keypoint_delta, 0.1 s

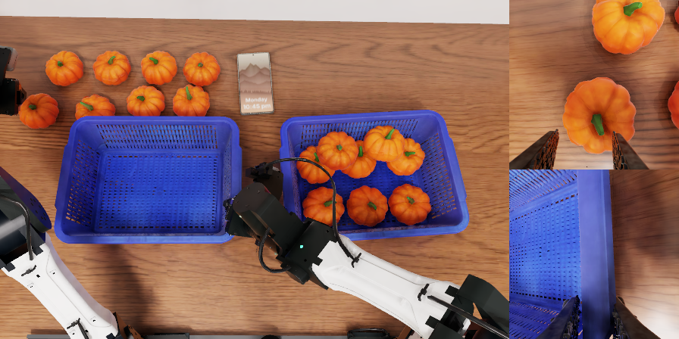R -30 798 223, -49 72 50, 83 56 0, 17. L -481 780 450, 2 86 50, 99 5 -11, 35. Camera 896, 1 94 35, 100 -1 0

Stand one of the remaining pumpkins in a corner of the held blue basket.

R504508498516513498488494498 L503524501504503490513508490
